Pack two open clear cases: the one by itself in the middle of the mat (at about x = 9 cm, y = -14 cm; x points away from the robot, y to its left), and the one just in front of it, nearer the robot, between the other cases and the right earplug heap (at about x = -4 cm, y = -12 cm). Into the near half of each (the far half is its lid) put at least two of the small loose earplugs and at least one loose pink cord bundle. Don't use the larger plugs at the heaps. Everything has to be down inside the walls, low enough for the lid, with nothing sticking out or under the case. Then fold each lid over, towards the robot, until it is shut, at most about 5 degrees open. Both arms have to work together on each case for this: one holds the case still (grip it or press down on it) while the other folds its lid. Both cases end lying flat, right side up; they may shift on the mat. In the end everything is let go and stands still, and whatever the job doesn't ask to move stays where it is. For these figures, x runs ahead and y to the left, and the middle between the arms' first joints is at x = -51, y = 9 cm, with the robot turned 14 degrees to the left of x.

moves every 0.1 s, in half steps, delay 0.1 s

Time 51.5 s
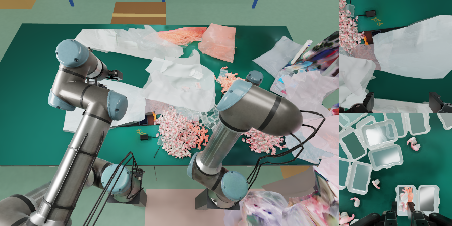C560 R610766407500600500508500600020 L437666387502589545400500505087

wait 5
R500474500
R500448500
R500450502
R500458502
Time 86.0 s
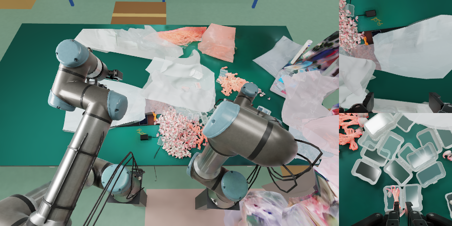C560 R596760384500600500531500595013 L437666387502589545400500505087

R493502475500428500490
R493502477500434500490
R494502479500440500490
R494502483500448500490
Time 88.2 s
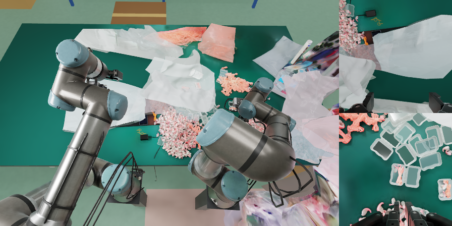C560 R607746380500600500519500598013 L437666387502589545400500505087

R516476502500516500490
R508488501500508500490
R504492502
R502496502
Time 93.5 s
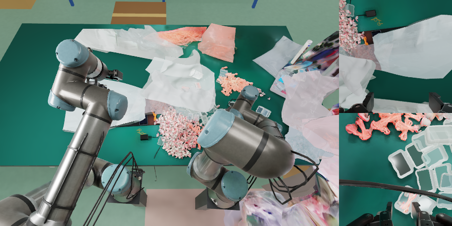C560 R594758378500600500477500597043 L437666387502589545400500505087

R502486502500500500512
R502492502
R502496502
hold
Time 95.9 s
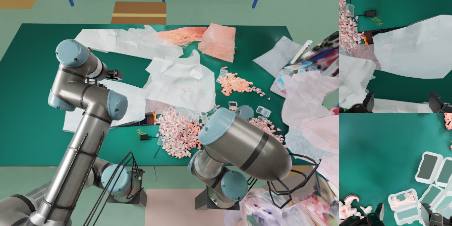C560 R594762380509594532414491551063 L437666387502589545400500505087

R489498493512456477500
R491498493508468483500
R493498495505480489500
R496500496503488494500
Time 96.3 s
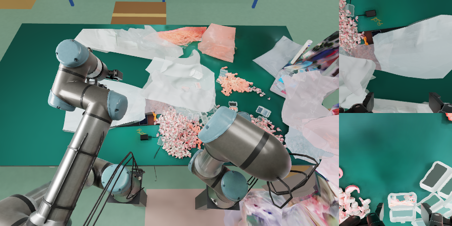C560 R593762379512591539405498532063 L437666387502589545400500505087

R496500498502494496500
hold
hold
R498502498
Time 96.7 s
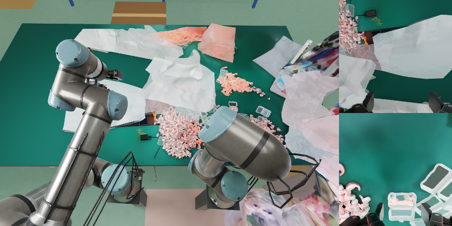C560 R593762379512591541404500529063 L437666387502589545400500505087

hold
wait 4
L509500505
L531504523498502496500
L566508551495506490500
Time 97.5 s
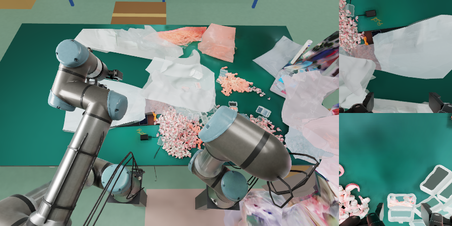C560 R593762379512591540404500529063 L437666387502589545400500505087

L611516583492510485500
L663528611490512477500
L713544634485516471500
L679538610487512475500
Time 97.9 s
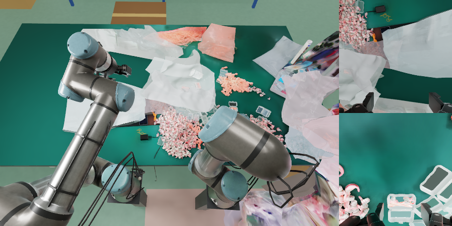C560 R593762379512591540404500529063 L449668396509590543401506509087

L716554618483516474500
L756576620481518470500
L711564594483514476500
L758590597479516472500
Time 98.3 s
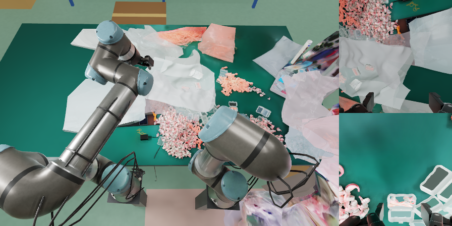C560 R593762379512591540404500529063 L475675410522591535403518514087

L694570568484512480500
L744600567477516476500
L686578547482512482500
L742612545476516478500
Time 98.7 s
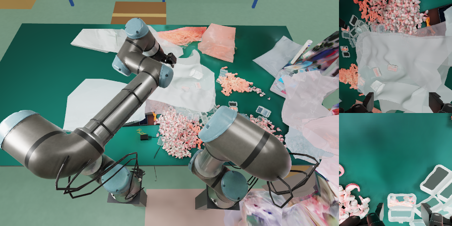C560 R593762379512591540404500529063 L502684420533591526406529518087

L686590531482512484500
L742626523476516480500
L686600512480512484500
L733636499474514481500
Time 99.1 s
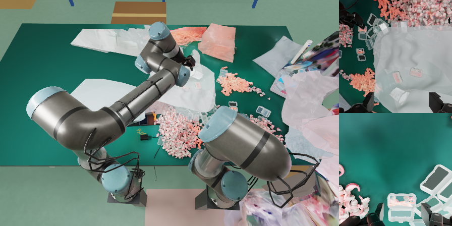C560 R593762379512591540404500529063 L527697425541590516410538520087

L678608493478512486500
L719644477474514483500
L667612478479510488500
L701646459474514487500
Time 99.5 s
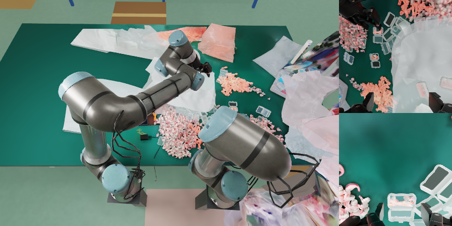C560 R593762379512591540404500529063 L552711424548588505414546521087

L719672439470516485500
L677642445475514489500
L681658428473514489500
L670660418473514489500
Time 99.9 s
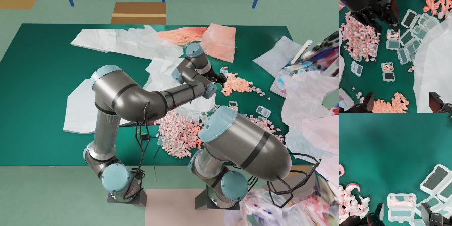C560 R593762379512591540404500529063 L575729419553585493418553520087

L660660413473514491500
L638646415475512493500
L603614431481510494500
L567576453488506497500
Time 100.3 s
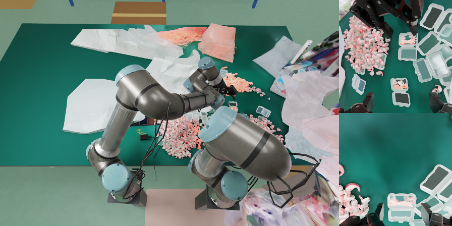C560 R593762379512591540404500529063 L594747409555581481421558519087

L539546470492504499500
L520524484
L511512493
L506506495
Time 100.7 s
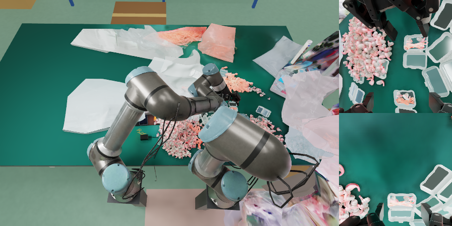C560 R593762379512591540404500529063 L600755405555580476422560518087

L504504498
hold
hold
hold
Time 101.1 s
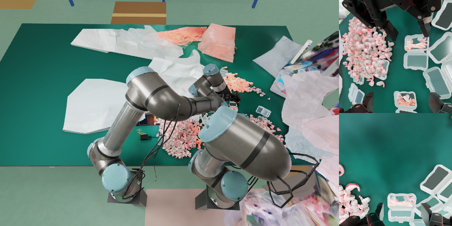C560 R593762379512591540404500529063 L601755405555580476422560518087

hold
hold
R500510500 L497504492502500500460
R500520500 L496510484504502502460
R500524500 L496514480506502501460
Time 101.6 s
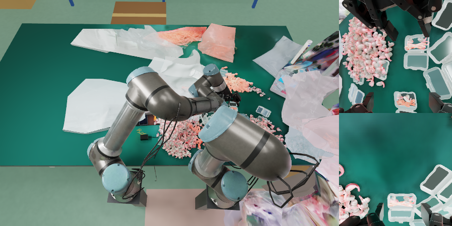C560 R593762379512591540404500529063 L601756404555580476422560518087

R500524500 L496516478
R500522500 L496516480504502502460
R500518500 L494518483502500500460
R500516500 L494518485502500500460
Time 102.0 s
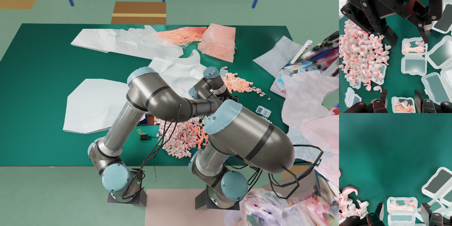C560 R593765379512591540404500529063 L601758402554581477421559520047

R500514500 L494518485502500500460
R500512500 L495518486502500500460
R500510498 L495518488500500500473
R500508498 L497518490500500500488
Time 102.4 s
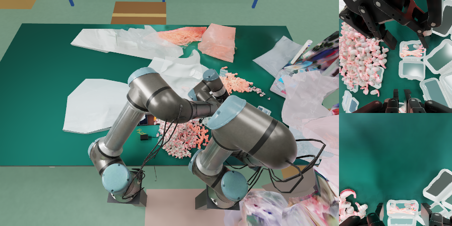C560 R593766379512591540404500529063 L600760400554581477421559520010

R500508498 L497518492500500500492
R500506500 L497516494
R500506500 L498516496
R500504500 L498514496
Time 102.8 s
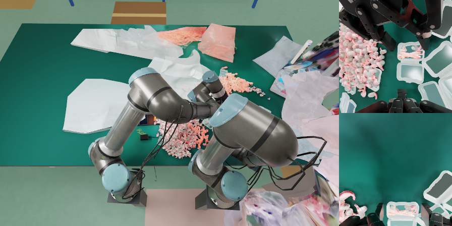C560 R593767379512591540404500529063 L600762399554581477422559520000

R500504500 L498514498
L498512498
L498512498
R500504500 L498510498
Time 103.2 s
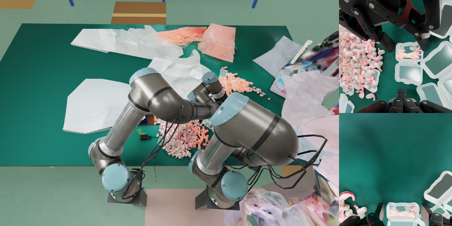C560 R593768379512591540404500529063 L600763399554581477422559520000

L498510498
L498510498
R500502500500500500493 L500510498
R500500500500500500493 L500510498
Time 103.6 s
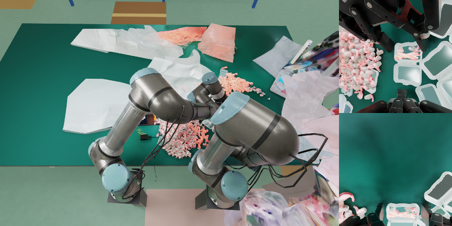C560 R593768379512591540404500529063 L600764398554581477422559520000

R500500500500500500493 L500510498
L498510500
L498510500
L498510500
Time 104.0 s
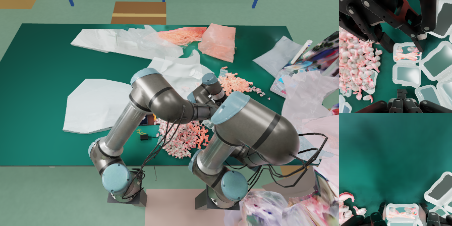C560 R593768379512591540404500529056 L600765398554581477422559520000

R500500500500500500487 L498508500
R500500500500500500487 L498506500
R500500500500500500487
hold
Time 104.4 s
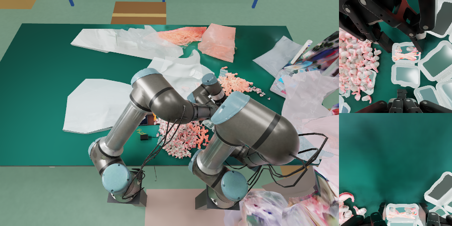C560 R593768379512591540404500529055 L600766398554581477422559520000

R500500500500500500490
R500500500500500500490
R500500500500500500490
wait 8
L497498490
L494498481
L494490481
L496480484
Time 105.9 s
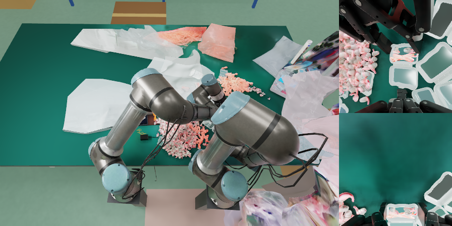C560 R593768379512591540404500529054 L599767398554581477421558520000

L499474488498500498500
L499472486
L498472484
L498470482
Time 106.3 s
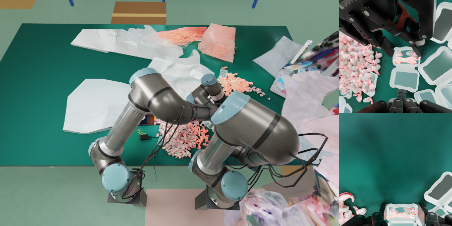C560 R593768379512591540404500529054 L599764397555581477422559520000

L496472480496500498500
L496474478
L495476476
L493476475496500498500
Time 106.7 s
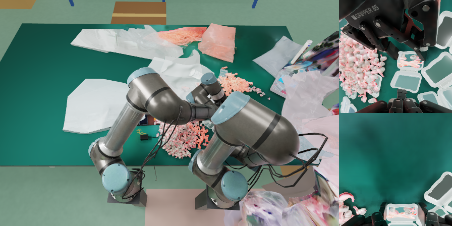C560 R593768379512591540404500529054 L598761395555580477422560519000

L493480471
L493482469
L493486469
L493490469496500498500
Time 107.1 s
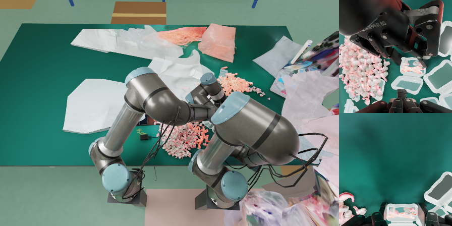C560 R593768379512591540404500529054 L597758392556579476422560518000

L493494475
L493496475
L493498475
L493500477
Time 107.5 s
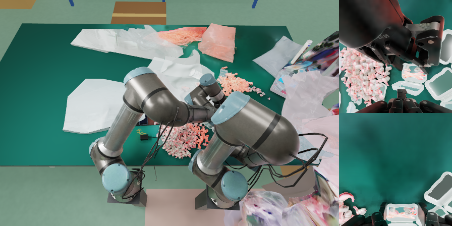C560 R593768379512591540404500529054 L597757389557579475423561518000

L493502477
L494504479
L494504479
L494504481
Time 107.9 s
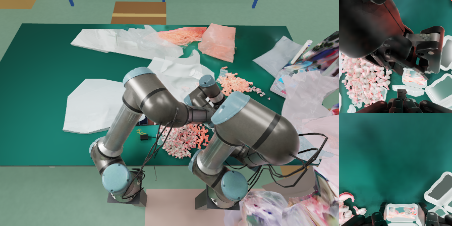C560 R593768379512591540404500529054 L596757387557578475423562517000

L496504484
L497506486
L497506486
L497506488
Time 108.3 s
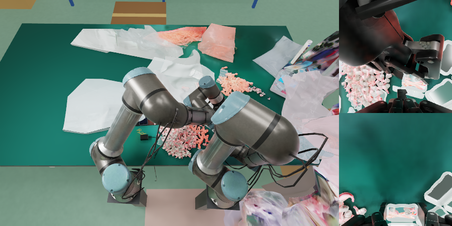C560 R593768379512591540404500529054 L595757385557578474423562517000

L497506488
L497504488
L497504490
L497504492
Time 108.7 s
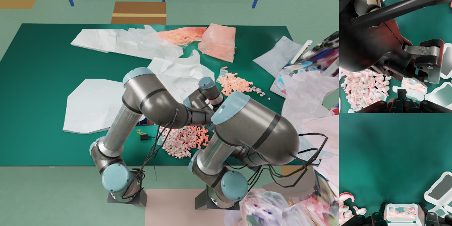C560 R593768379512591540404500529054 L595757384557578474423561517000

L497504492
L497504492
L497504492
L497504492
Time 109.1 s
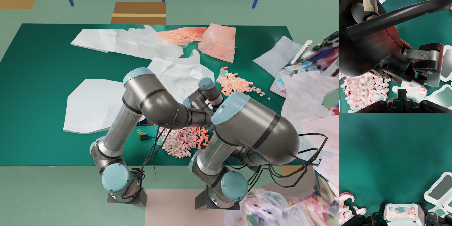C560 R593768379512591540404500529054 L595758383557578474423561517000

L497504492
L497504492
L497502494
L498502496
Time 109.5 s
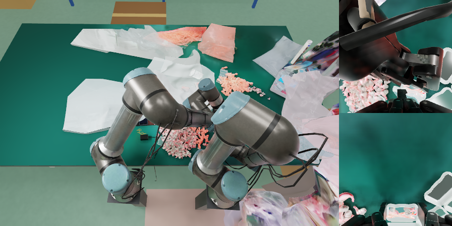C560 R593768379512591540404500529054 L595758382556578474423561517000

hold
hold
hold
hold
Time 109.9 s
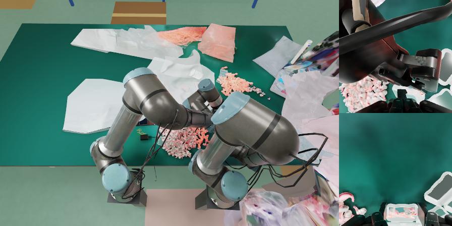C560 R593768379512591540404500529054 L594758382556579474423561517000

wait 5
R500500500500500500514
R500500500500500500509
R500500500500500500510
R500500500500500500510
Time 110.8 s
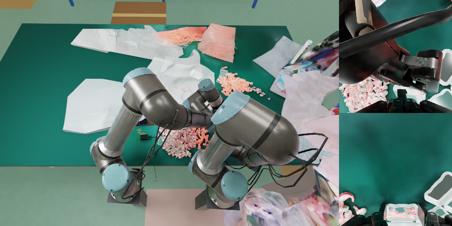C560 R593768379512591540404500529057 L594758382556578474423561517000

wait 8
L500504496
L497506494
L497510492
L497512490
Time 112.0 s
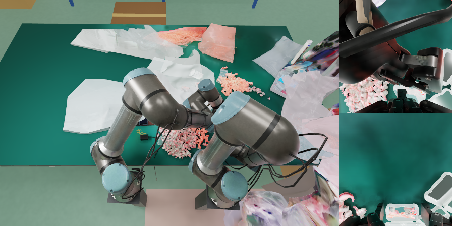C560 R593768379512591540404500529063 L594758382556578474423561517000

L497514490
L497514492
L497514494
L498514496
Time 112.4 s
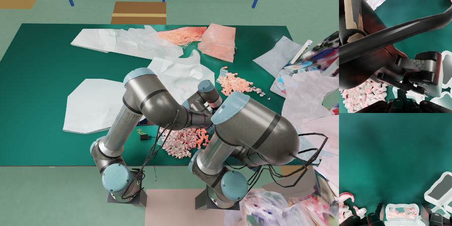C560 R593768379512591540404500529063 L594759381557578474423561517000

L500512498
L500512498
L500512498
L500512498
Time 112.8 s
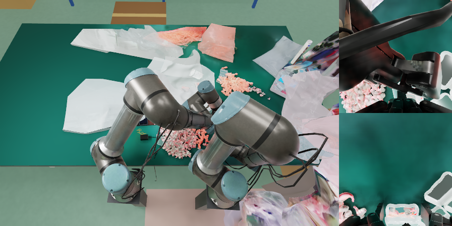C560 R593768379512591540404500529063 L594761381557578474423561517000

L500512500
L500512500
L500512500
L500510500
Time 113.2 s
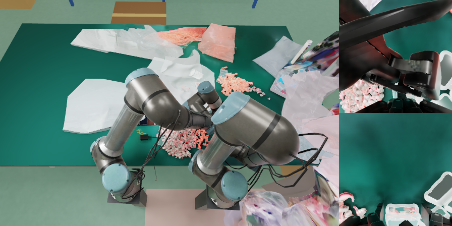C560 R593768379512591540404500529063 L594762381556578474423561517000

L500510500
L500510500
L500508500
L500506500
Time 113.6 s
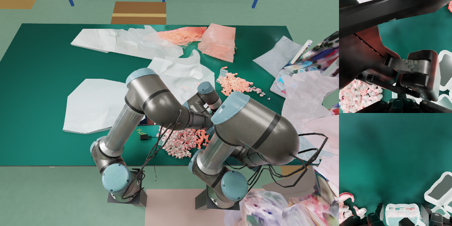C560 R593768379512591540404500529063 L594763381556578474423561517000

L500504500
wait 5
L500504500
hold
hold
hold
hold
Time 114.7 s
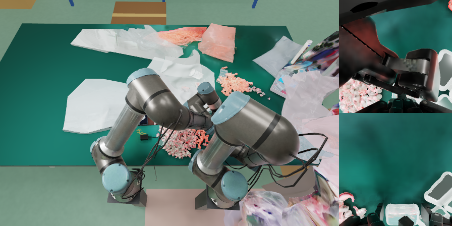C560 R593768379512591540404500529063 L594763381557578474423561517000

R500462500 L499478514
R500426500 L501452530
R505428508 L504452540
R507442513500496500500 L509456549500498502500
R510466521 L513470549500496502500
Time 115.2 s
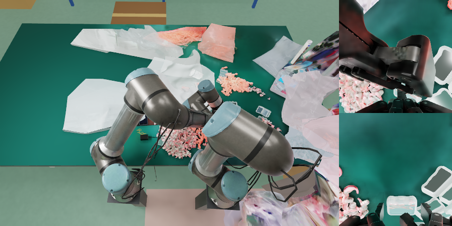C560 R593763379512591540404500529063 L594761383556579474422561517000

R513484525500494500500 L515484549500494502500
R513494529500494500500 L515492549500494504500
R513498529500494500500 L515498549500494504500
R513500531500492500500 L515500549502494504500
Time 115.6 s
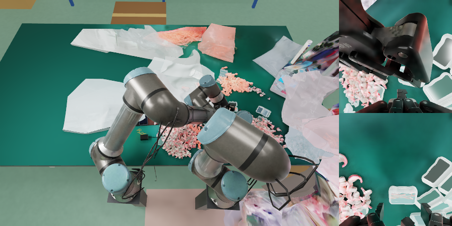C560 R595760382512591540404500527063 L596758389556579475422560516000

R513502531500492500500 L515500549502494504500
R513502531500492500500 L515500549502494504500
R513502531500494500500 L515502549502494504500
R515502531500494500500 L515502549500494504500
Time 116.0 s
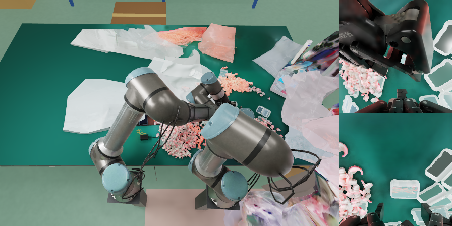C560 R596760385510591541403500524063 L598758395555580477420559515000

R515502531500494500500 L515502549500494504500
R515502531500494500500 L515502549500492504500
R515502531500494500500 L515502549500492504500
R515502531500494500500 L515500549502492504500
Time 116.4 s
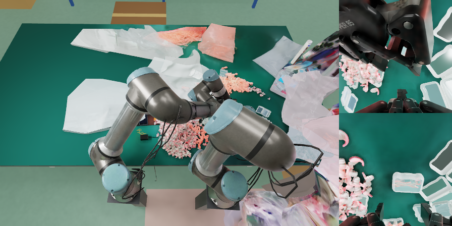C560 R598760389510591541402500522063 L600759400554581479419557513000

R513504531500494500500 L515500549502494504500
R513504531500492500500 L515500549502494504500
R513504531500492502500 L515502549502494504500
R513502531500492502500 L515502549500494504500
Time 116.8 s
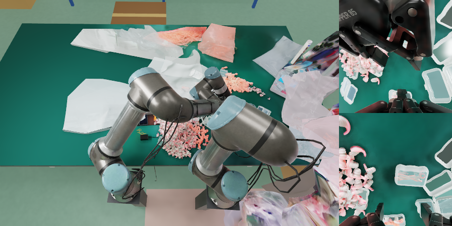C560 R600760393508591541402500519063 L602759406553583482418556511000

R515502531500494500500 L515502549500494504500
R515502531500494500500 L515502549500494504500
R515502531 L515502549500494504500
R515504531500494500500 L515502549502494504500
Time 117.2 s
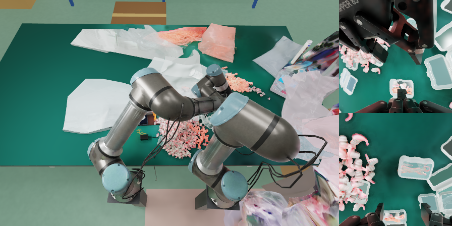C560 R602761396507591541401500517063 L604759412552583483417554509000

R513504529500494500500 L515500547502494504500
R510502523 L512500537502494504500
R510502521500494500500 L512500535500494504500
R510502519 L512500533
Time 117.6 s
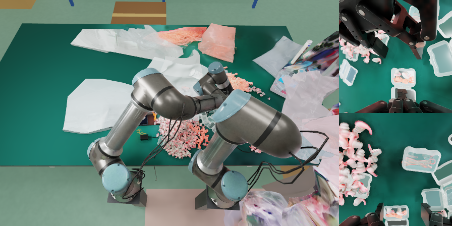C560 R603761399506591542401500515063 L606760417551584485415553508000

R508502519 L510500533
R508502519500496500500 L509500531500496502500
R508502519 L509500529
R508502517500496500500 L509500527502496502500
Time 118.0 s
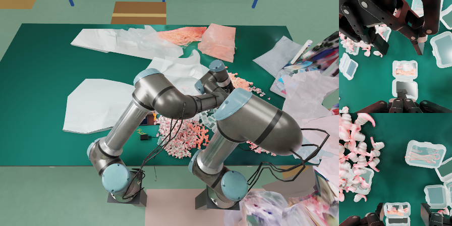C560 R604761402506591542401500513063 L607760421551585486415552506000

R508502517 L507500525
R506502515500496500500 L507500523
R505502514 L506500521500496502500
R505500512 L506500519
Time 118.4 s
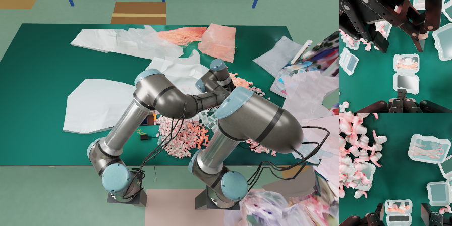C560 R605762404505591542401500512063 L608760423550585487414551506000

R505500512500496500500 L504500518
R503500510 L504500518
R503500510 L504498516
R503502508 L503498514
